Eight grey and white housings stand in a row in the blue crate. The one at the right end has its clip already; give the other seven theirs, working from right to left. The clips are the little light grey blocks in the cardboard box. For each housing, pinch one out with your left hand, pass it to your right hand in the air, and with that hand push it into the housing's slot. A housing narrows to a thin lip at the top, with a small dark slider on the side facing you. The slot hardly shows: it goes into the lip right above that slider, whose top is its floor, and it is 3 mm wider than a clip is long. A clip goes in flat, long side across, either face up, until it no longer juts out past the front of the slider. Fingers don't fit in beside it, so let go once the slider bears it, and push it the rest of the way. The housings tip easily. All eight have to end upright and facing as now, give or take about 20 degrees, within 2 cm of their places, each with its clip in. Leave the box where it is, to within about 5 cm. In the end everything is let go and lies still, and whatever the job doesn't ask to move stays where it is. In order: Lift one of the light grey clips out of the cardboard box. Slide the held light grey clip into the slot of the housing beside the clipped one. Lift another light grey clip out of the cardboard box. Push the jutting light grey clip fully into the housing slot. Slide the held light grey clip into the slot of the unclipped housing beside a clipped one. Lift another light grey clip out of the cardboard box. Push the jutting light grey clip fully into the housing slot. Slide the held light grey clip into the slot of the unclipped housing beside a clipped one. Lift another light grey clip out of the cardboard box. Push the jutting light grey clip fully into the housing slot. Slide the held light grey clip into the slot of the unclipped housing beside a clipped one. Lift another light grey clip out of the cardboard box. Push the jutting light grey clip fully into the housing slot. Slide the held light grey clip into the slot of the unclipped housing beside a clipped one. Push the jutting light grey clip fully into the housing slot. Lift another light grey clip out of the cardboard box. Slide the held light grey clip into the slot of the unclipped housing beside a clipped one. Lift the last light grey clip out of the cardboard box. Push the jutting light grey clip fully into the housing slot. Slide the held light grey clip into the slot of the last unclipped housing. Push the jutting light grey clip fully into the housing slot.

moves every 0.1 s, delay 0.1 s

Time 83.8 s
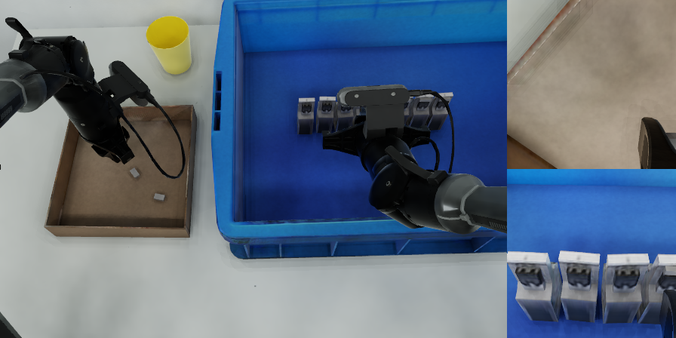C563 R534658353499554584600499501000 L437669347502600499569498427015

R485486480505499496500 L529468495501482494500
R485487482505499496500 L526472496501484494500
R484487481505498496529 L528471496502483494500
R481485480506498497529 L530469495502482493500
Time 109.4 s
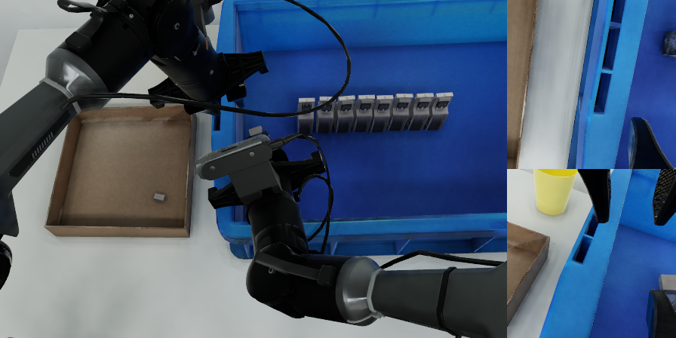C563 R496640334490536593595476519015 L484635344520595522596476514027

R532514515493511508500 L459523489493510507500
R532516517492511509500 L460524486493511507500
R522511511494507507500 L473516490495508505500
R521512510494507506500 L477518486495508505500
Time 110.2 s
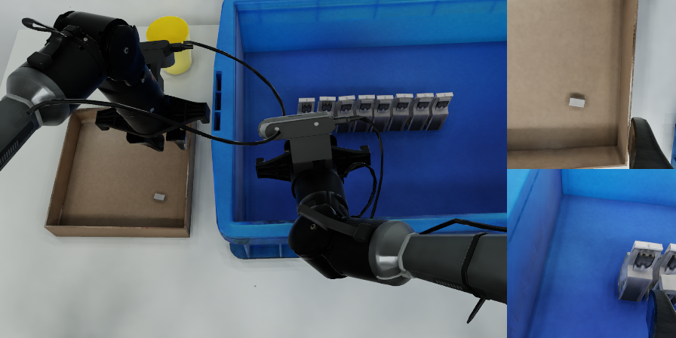C563 R513649342502547588600491503015 L464648336511599507599490496027

R515516515494507506500 L481524482497508505500
R518521519493508507500 L478529477496510506500
R513518514495506505500 L483522484497507505500
R505513511497503503500 L487522491498507505500
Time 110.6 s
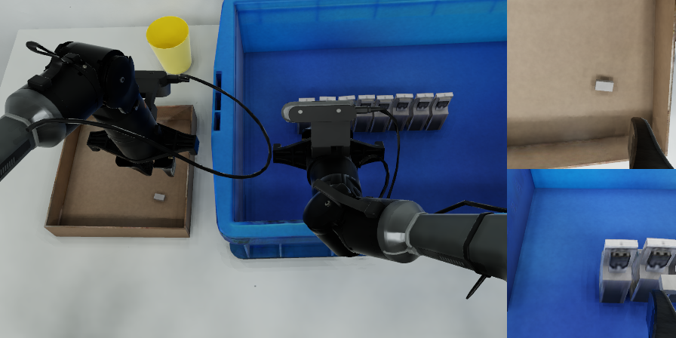C563 R519653347506553585600497495015 L459655330506600502599494487027

R500509509 L489523497498506505500
R499507509 L490525498498506505500
R499505508 L491525498497506504500
R499504507 L492522497496505504500
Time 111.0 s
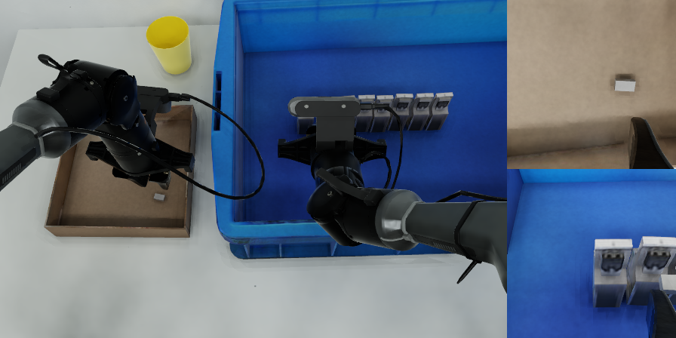C563 R520656349506554584600498494015 L456660329503600501598497482027

R498504506 L493519497497504503500
R498503506 L494516498497503503500
R499503506 L495515498498502502500
R499502506 L496515498
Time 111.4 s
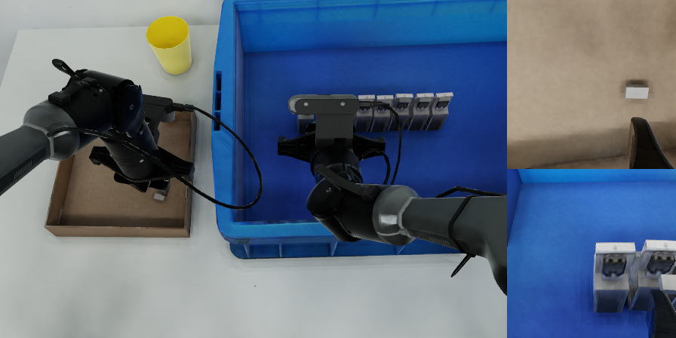C563 R520658351506554584600498494015 L455666328500600499598499478027

R499502506 L496515498
R499502506 L496515498
R499502505 L497512498
R499502503 L497509497
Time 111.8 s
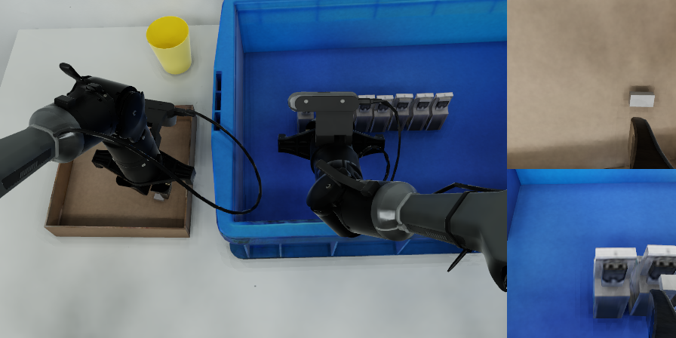C563 R521658353506554584600498494015 L455669328500600500597500477027

R499501502 L497507497
R499501502 L496506497
R499500502 L497506497
R499500502 L496506497
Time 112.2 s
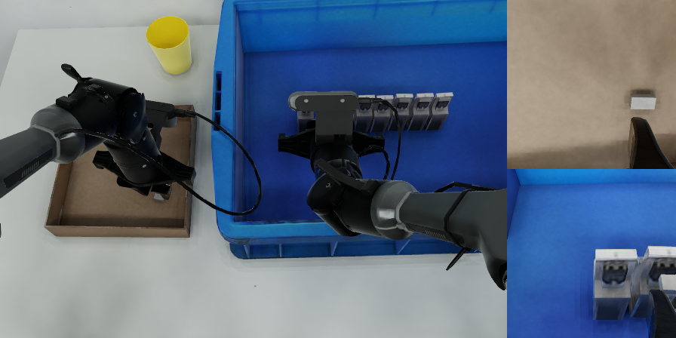C563 R520658353506554584600498494015 L455669328500600500597500477027

L497505498
L498503499
L498501500
hold
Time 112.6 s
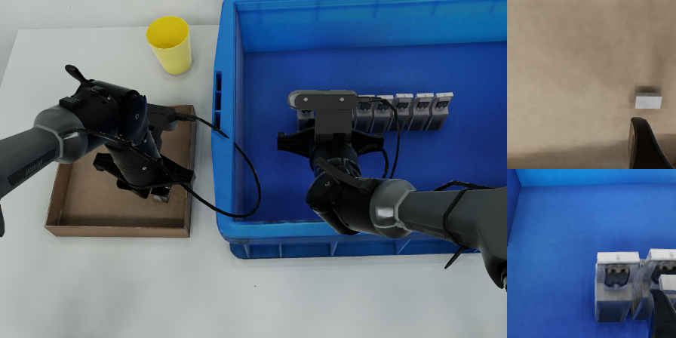C563 R520658353506554584600499494015 L454670328499600498597500477027

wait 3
R501501501 L500506505
R501502503 L500511509
R501501503 L500511510
R500501503 L501509509
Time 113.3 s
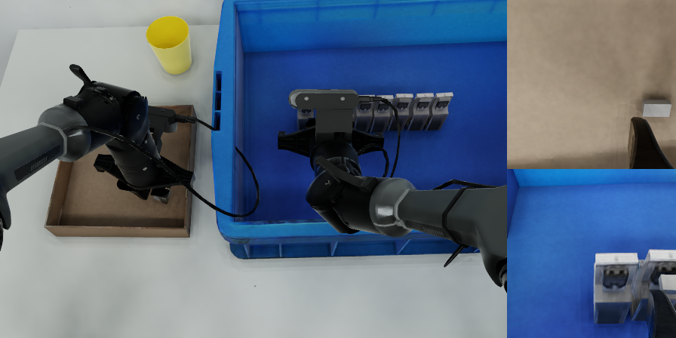C563 R520659354506554584600499493015 L453673328499600497597501477027

R499500503 L502508508
R499500503 L502507507
R499499503 L502506505
R499499503 L501505503
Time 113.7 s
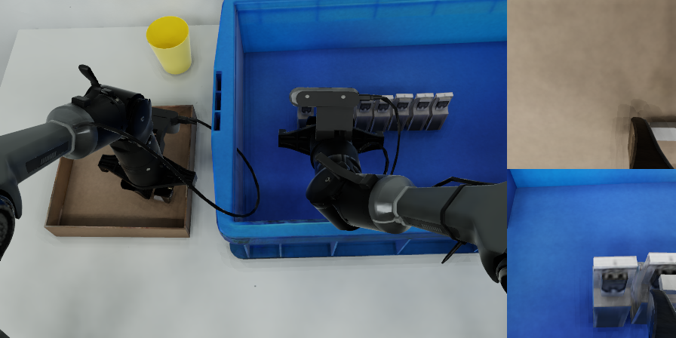C563 R521659355506555583600499493015 L453676330499600497597501477027

R499500504 L501503502
R499501504
R499501505
R499502505
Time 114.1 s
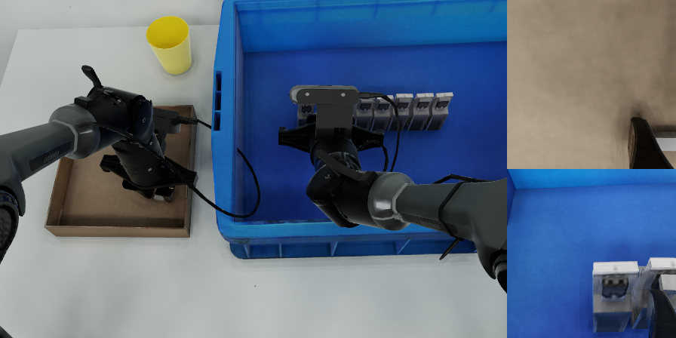C563 R521659356506555583600499493015 L454677331499600498597501477027

R499501504
R499501502
hold
hold
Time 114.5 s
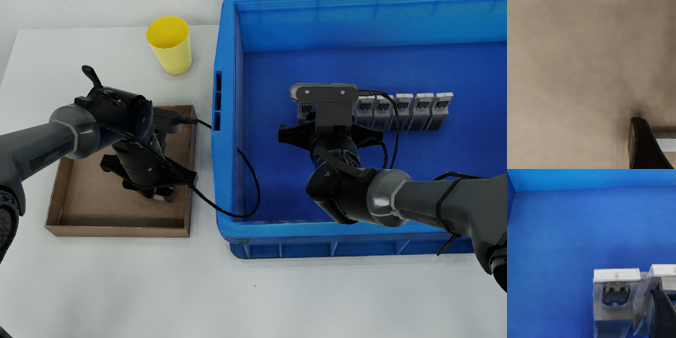C563 R521660357506554584600500493015 L454677331499600498597501477027

hold
R500501500500499500514
R500501500500500500510
hold
hold
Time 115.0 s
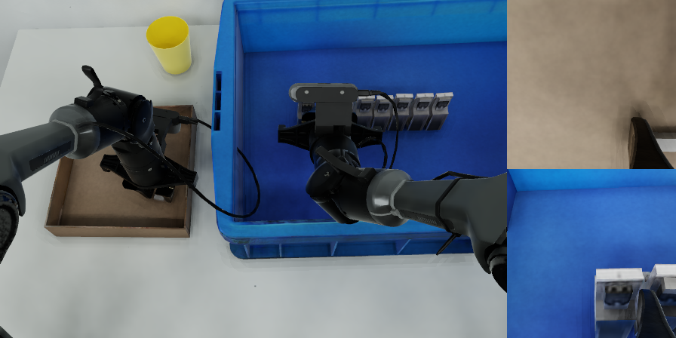C563 R521660357506554584600500493026 L454677331499600498597501477027

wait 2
R500497495 L500500500500501500494
R500495492 L500500500500501500494
R501495492
R501495493 L500500500500500500490
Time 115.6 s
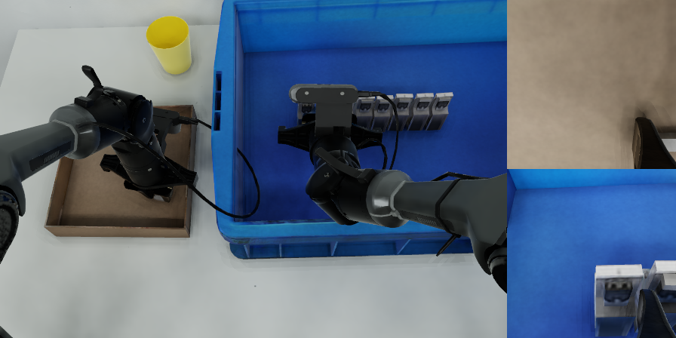C563 R521660357506555583600500493025 L454677331499600498597501476022

R502495495 L500500500500500500491
R503496497501500499475 L500500500500500500495
R503496498501500499475
R503497502501500499490
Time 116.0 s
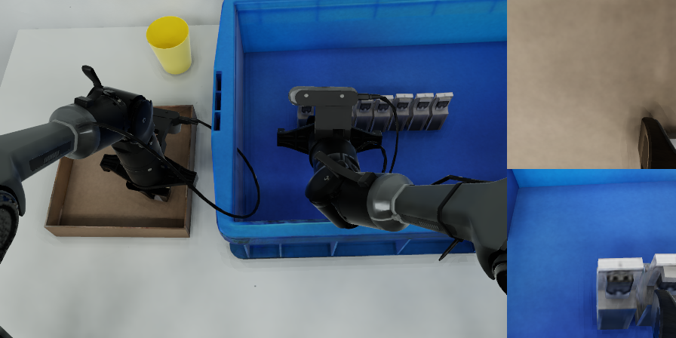C563 R520660355506555583600500493005 L454677331499600498597501476015

R502497505
R501497505
R501498506
R500498508
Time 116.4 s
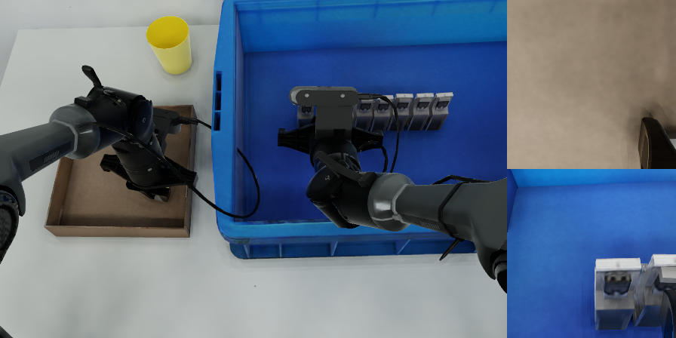C563 R521660355506555583600500493000 L454677331499600498597501476015

R500498507
R499499505
R499500503
R498501502
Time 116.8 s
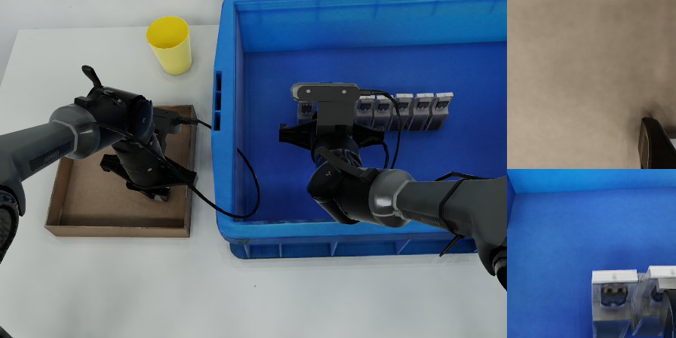C563 R521659357506554584600500493000 L454677331499600498597501476015

R498501502
R499501502
R499500502
hold
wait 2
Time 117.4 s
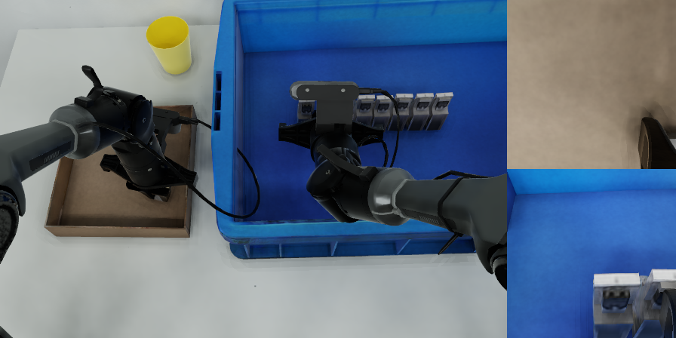C563 R521659357506554584600499493000 L454677331499600498597501476015

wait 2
R500498495 L500490500500499499500
R500495489 L501480500
R498491482501499499500 L504467502502496497500
R496488477503498498500 L507456505503493495500
R497489479503499498500 L508458505503492495500
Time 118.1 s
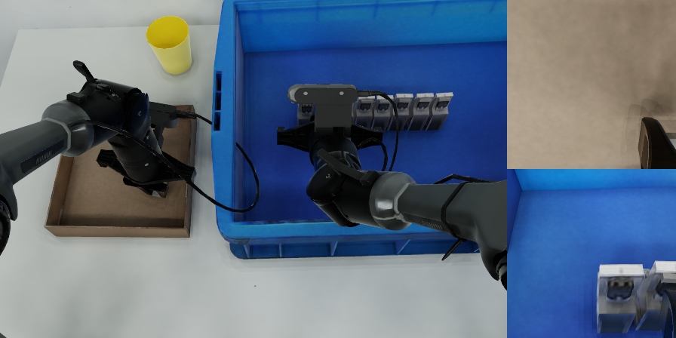C563 R520659356505554584600499495000 L454674331499600499597500476015

R494487478504498496500 L510458505503491494500
R490484476505497496500 L511457504504490494500
R490484476506496495500 L512457504504490494500
R488483475506496495529 L518458505504490493500
